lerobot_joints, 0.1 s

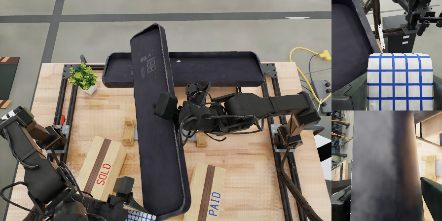R joints 15 107 122 -58 36 99, -8 22 357, 45 70 -55, 3 -62 -78, 54. L joints -48 101 107 -41 -28 -19, -306 74 345, -21 -84 -49, -97 24 0, 54. Camera -305 13 1015, 41 0 -91, 0 -100 0
{"right_j1.pos": 14.5, "right_j2.pos": 107.4, "right_j3.pos": 121.8, "right_j4.pos": -58.3, "right_j5.pos": 36.5, "right_j6.pos": 98.6, "right_grip.pos": 66, "left_j1.pos": -47.9, "left_j2.pos": 100.9, "left_j3.pos": 107.1, "left_j4.pos": -41.1, "left_j5.pos": -28.1, "left_j6.pos": -19.0, "left_grip.pos": 66}

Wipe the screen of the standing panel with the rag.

{"right_j1.pos": 14.5, "right_j2.pos": 107.4, "right_j3.pos": 121.8, "right_j4.pos": -58.3, "right_j5.pos": 36.5, "right_j6.pos": 98.7, "right_grip.pos": 49, "left_j1.pos": -48.0, "left_j2.pos": 101.0, "left_j3.pos": 107.3, "left_j4.pos": -40.8, "left_j5.pos": -28.4, "left_j6.pos": -19.1, "left_grip.pos": 49}
